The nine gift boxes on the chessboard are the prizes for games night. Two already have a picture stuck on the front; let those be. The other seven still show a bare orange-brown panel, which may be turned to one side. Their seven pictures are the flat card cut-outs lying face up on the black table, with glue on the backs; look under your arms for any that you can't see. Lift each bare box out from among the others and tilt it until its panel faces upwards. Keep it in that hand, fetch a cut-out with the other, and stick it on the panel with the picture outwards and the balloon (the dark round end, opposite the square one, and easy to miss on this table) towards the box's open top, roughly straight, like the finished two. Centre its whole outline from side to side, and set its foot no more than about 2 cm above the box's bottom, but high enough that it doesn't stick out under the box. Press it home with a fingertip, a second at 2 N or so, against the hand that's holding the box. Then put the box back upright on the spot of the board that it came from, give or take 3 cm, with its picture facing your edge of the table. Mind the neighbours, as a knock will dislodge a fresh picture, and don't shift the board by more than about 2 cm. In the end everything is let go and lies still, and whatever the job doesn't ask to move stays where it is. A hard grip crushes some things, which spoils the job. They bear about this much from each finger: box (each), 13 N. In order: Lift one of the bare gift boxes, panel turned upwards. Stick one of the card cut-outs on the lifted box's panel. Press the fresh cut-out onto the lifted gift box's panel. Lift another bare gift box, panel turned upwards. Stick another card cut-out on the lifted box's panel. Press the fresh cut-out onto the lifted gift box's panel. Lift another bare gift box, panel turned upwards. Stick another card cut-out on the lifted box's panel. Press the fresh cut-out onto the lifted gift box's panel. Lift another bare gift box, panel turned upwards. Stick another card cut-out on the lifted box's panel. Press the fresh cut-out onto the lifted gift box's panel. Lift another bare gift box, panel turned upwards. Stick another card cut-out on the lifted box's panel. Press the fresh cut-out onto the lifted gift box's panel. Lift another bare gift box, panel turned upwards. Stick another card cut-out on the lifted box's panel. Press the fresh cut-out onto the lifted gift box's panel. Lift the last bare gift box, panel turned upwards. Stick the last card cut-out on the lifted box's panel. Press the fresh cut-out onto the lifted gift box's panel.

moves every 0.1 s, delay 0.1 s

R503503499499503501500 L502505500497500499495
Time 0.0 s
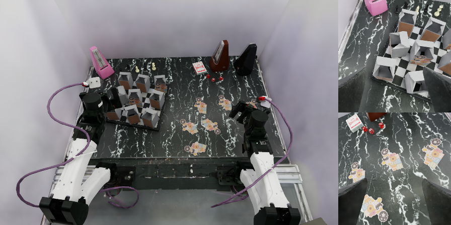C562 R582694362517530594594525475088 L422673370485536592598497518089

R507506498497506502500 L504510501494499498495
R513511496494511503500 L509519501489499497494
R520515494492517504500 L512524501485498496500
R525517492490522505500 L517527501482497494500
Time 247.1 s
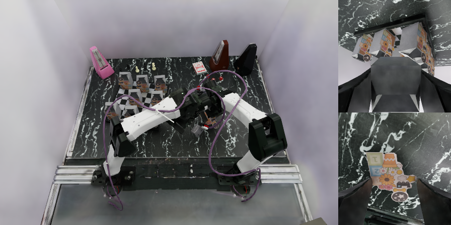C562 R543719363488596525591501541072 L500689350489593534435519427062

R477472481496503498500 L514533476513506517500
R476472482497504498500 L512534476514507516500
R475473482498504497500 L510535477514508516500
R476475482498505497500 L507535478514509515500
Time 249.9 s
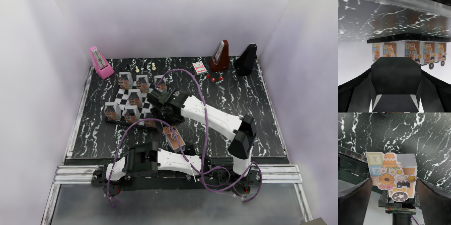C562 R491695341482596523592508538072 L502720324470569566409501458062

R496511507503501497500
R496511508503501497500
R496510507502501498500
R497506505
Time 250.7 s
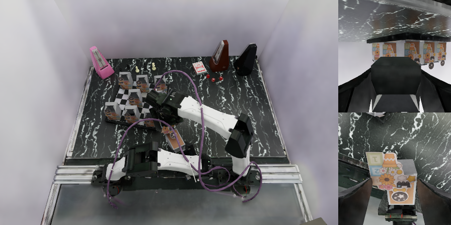C562 R490698343485595526593505537072 L502720324470569566409501458062

R501499498
R501499498
R501499498
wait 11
R509501488499498498500
R516503477498496497500
R521506469497495495500
R521505470498495496500
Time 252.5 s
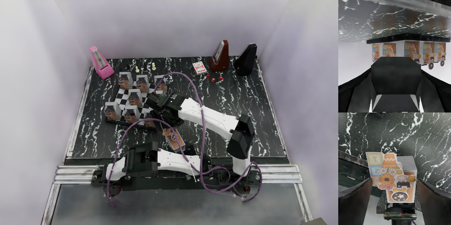C562 R492699339486596524592503539072 L502720323470569566409501458062

R517504476498496497500
R516506481498497496500
R511506488498498497500
R509508490498498496500
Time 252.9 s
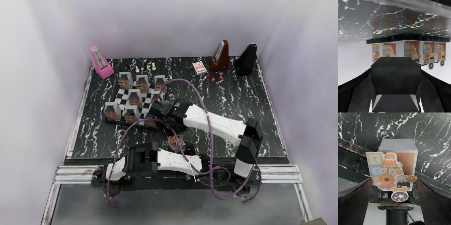C562 R496699331488597522590502543072 L502720323470569566409501458062

R509508491498499496500
R509509491498499496500
R509509491498499496500
R508506493498499497500
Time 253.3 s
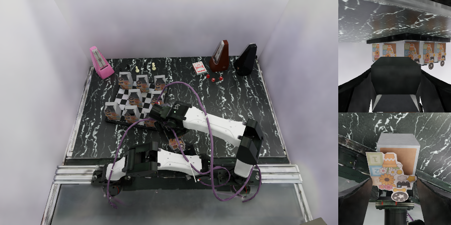C562 R497702329490597521590500544072 L502720323470569565409501458062

R508508495498499496500
R507511496498499495500
R507511496498499495500
R507511496498499495500
R507511496498499495500
R507510496498499495500
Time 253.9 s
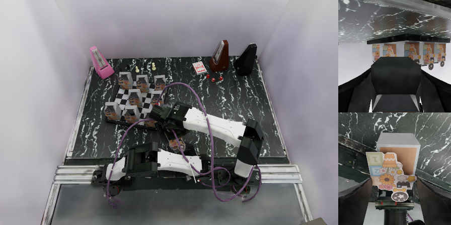C562 R498702329490597520590500544072 L502720323470570565409501458062

R507509496498499496500
R506507497498499496500 L499498501
R505506498498500497500 L499498501
R504503498498500497500 L499498501
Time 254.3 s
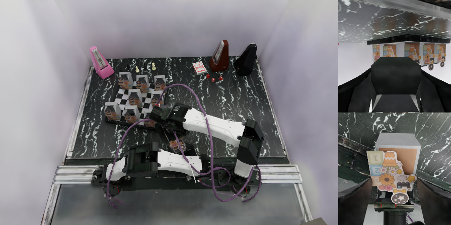C562 R498704328491598520590499544072 L502720323470570565409501458062

R504503498498500497500 L499498501
R503502498 L499498501
R503501498 L499498501
R503501499 L499498501
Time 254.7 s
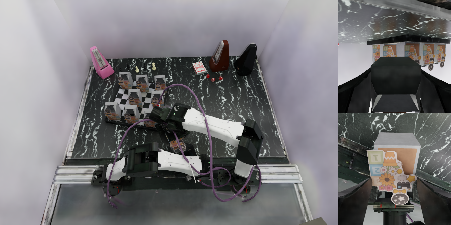C562 R498704328492598519590498544072 L502721323471570565409501458062

R502500499 L499497501
R502500499 L499497501
R502499499 L499497501
R502499499 L499498501
R501499499 L499498501
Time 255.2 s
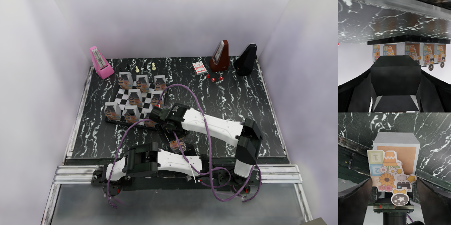C562 R499705328493598519590498544072 L503720323471570565409501458062

L498498501
L498498501
L498498501
L498498501
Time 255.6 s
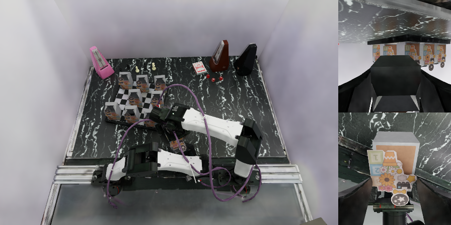C562 R499705328494598519590497544072 L503720323471570565409501458062

L498499501
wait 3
R502499500507500504500
R503499499513501508500
R503502499513501507500
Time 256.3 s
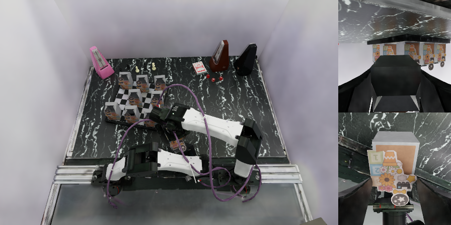C562 R499704328494598519590498544072 L502720323470570565409501458062

R502503500510501504500
R501504500504501501500 L498499501
R502505500
R502505500
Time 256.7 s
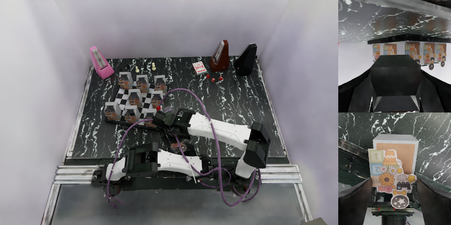C562 R499704328488595527590498545072 L502720323471570566409501458062

R501505500
R501505500
R501505500
R502505500
R502504500
R502504500
R502504500
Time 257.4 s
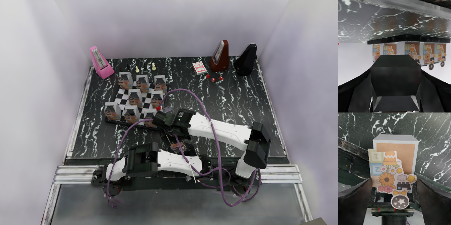C562 R499704328488595528590499545072 L502720323470570565409501458062

R502504500
R502502500508501503500
R502500500513501506500
R503501500512501505500
R503503500508501502500
R503504500503501499500
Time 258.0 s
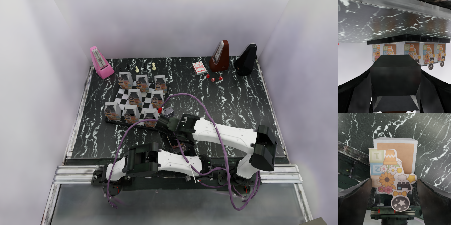C562 R499704327483592536590499544072 L502720323470570565409500458062

R503504500
R503504500
R503504500
R503504500
R503504500
R503504500
R503504500
R503504500502501499514
